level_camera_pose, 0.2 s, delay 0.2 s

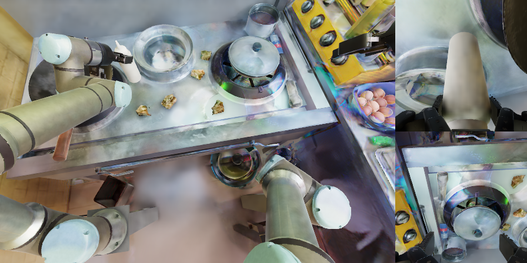R 397 358 352, -7 88 47, -99 -2 -12, 88. L -313 595 564, 23 75 63, -94 0 34, 63. Camera 774, 0 94 35, 100 0 0
R599589338493588547401498488088 L422649391523575563406500534063

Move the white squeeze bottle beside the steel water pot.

L422653391523575563406500534023
